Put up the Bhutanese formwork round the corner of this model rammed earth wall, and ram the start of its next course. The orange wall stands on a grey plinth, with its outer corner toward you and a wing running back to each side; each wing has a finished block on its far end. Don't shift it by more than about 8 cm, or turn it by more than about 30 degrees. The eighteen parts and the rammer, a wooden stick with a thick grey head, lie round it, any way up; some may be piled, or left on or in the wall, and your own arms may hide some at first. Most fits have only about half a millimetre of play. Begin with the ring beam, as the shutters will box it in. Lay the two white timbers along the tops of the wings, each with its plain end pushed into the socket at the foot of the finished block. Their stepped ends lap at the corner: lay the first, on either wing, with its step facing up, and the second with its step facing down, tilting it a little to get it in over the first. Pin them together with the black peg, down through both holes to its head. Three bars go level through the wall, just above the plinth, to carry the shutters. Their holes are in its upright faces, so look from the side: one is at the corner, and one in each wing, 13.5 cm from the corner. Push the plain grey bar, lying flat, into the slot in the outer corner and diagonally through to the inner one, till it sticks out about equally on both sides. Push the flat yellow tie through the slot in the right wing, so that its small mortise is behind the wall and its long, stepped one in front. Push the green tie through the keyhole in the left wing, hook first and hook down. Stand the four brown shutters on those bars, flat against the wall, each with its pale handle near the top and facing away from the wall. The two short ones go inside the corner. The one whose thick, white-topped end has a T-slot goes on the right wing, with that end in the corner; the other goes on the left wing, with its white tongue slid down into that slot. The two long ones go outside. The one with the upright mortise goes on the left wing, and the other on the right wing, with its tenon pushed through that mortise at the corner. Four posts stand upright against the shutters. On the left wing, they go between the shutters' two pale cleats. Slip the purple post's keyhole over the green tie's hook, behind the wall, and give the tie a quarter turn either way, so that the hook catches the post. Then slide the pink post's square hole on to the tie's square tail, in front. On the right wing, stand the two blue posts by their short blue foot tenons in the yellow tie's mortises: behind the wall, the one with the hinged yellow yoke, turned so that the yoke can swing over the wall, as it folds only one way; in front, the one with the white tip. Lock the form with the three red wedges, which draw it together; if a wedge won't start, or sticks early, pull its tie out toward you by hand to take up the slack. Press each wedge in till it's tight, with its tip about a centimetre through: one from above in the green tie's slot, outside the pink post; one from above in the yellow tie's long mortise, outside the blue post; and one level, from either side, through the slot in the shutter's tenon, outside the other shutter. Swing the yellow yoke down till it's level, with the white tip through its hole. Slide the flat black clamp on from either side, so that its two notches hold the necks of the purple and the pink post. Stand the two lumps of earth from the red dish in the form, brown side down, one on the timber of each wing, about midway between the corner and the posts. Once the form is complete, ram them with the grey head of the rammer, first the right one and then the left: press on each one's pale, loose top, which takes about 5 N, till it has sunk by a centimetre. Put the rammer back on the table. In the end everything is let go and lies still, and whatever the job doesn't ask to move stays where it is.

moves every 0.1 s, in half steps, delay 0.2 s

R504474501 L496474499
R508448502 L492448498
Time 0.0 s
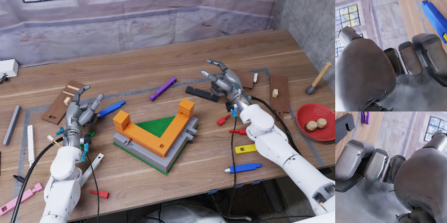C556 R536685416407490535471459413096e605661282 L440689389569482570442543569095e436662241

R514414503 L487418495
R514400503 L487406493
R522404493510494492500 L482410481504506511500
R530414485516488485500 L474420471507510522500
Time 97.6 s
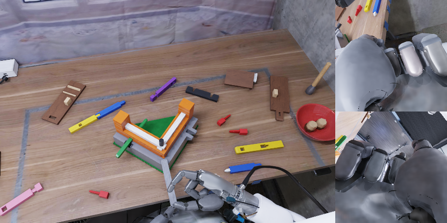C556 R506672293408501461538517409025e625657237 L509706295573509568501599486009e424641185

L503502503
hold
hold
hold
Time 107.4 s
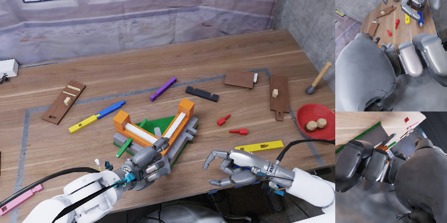C556 R534690315413540471535507406034e642641243 L502669331578497562499600506026e408636220

R539518526501504488500 L514454528512506503500
R541514526501504488500 L514456528514506503500
R552518531502504484500 L521452534516506504500
R564520542503506480500 L525440541518508504500
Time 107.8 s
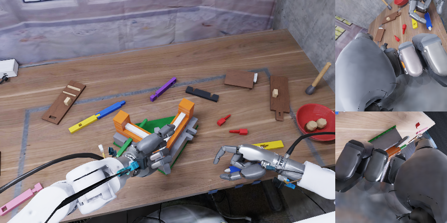C556 R543694321417549474533505406034e645637245 L506660336581493558498599514026e407636228

R541512526501504488500 L518460529510506502500e496488544
R542510524501504488500 L517460531511506505500e495484548
R554512531500504484500 L524456537517508508500
R566514542500506482500 L530444546521508507500
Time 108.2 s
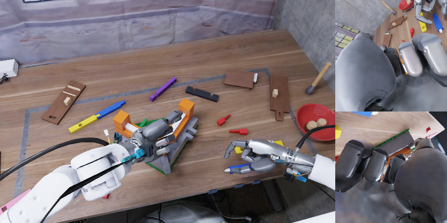C556 R552696327421557477530503405034e647632246 L511651342584490553497597523026e408637236

R543508527502504490500 L522462530514506503500
R544506525502504490500 L524468530513506505500e504488544
R555508529501504486500 L532466538517508508500e508486555
R567508540502506482500 L539456544521510509500
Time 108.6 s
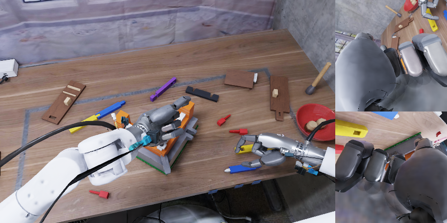C556 R562698333426564479527501404034e649628248 L516643348587488548494594534026e410637245

R543504527501506488500 L526470529513508505500
R543502527501506488500 L527480527513508505500
R553502529501504486500 L533484534517508508500
R565498540502506484500 L542480539519510508500
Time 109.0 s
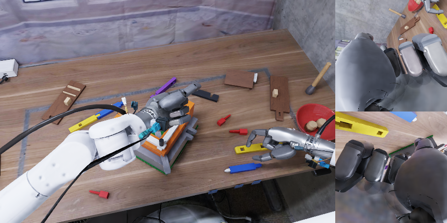C556 R572700339432571483524499403034e650625249 L522637355590488541492589545026e413636254

R545500527500504490500 L529486525511506505500e512488538
R543500527502504490500 L529498525511506507500e511490533
R554500531501506486500 L536508531516508512500
R565498538502508484500 L543512535518510512500
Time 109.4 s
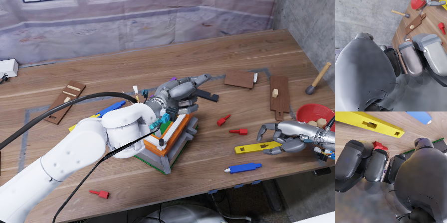C556 R582700345437577485521498402034e651622250 L529634361593488535490583555026e417636262

R542498524502504490500 L528508519509506506500
R536502521502504490500 L521522515505504505500
R538502521500504490500 L519532515509504506500
R539500526500506490500 L520538513507504506500
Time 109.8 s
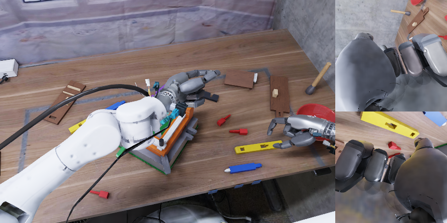C556 R591699350443582488517498401034e652620250 L535636366595492529488577563026e421637267

R532500522502504492500e498508500 L516534510503502503500
R522502513501502494500e497512497 L511524507
R516504512 L505524503500500502500
R512508509501502496500 L501522502
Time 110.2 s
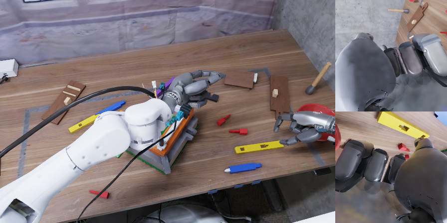C556 R598700354448585490514497401034e652620251 L538641368596494526486573567026e423638269

R509512506 L500522502
R506510508 L501520502
R506510508501502496500 L501520502500500500500
R508510508 L501520502
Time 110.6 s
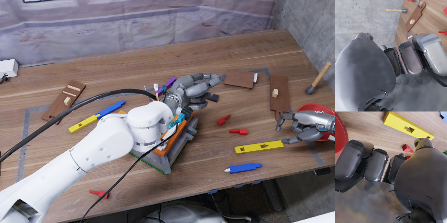C556 R600701355449586491513497401034e652621251 L539645368596494526486572568026e424640268

R503506503 L500518500
L500512500
L498508500
L498506501
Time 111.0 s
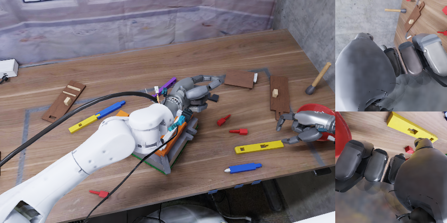C556 R601703356450587492512497401034e652622252 L539647369596494526486572568026e424640268

L498506501
L498504501
L498504501
L498504501
L498504501
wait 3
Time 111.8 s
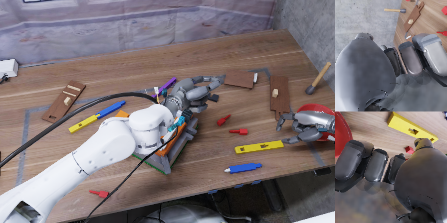C556 R601703356451587492512497401034e651622252 L539648369596494526486572568026e424641268

hold
R490524500
R482548498
R477566493
R477566493
R481554495
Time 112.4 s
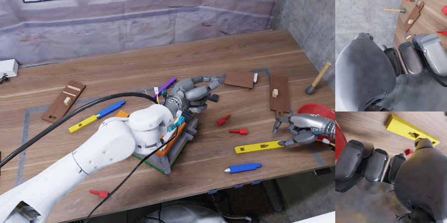C556 R599709356451587492512498401034e650624253 L539648369596494526486572568026e424641268

R486542497
R490532500
R488530499
R490518500500500500490
